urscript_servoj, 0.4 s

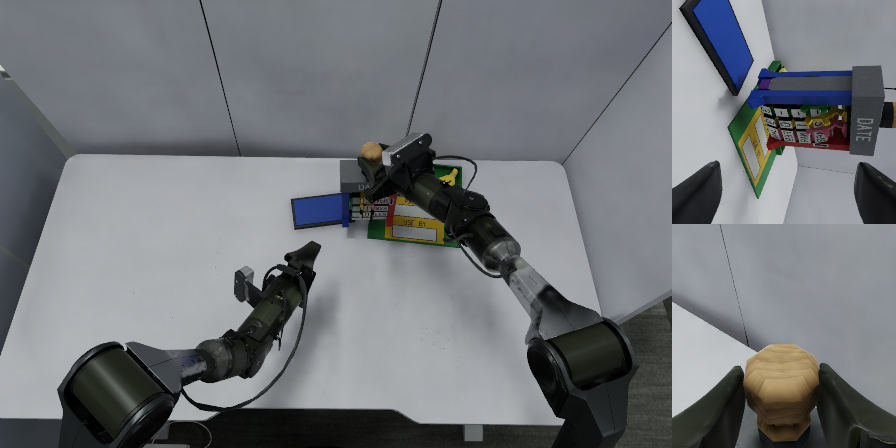R joints 21 115 -84 -76 -20 68, 522 -37 247, 72 61 -33, 65 -76 -1, 38. L joints -38 102 -32 -14 -50 -83, 359 68 144, 84 -44 -31, 27 -15 95, 75. Camera 17 27 952, 46 0 -89, 3 -100 2
servoj([0.3644, 2.0009, -1.4609, -1.3291, -0.3413, 1.1853]) # right
rq_move(158) # right
servoj([-0.6685, 1.7769, -0.5522, -0.2496, -0.8692, -1.4522]) # left
rq_move(64) # left

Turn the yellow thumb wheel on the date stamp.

servoj([0.1810, 1.7990, -1.1944, -1.1441, -0.4633, 0.9624]) # right
rq_move(255) # right
rq_move(63) # left
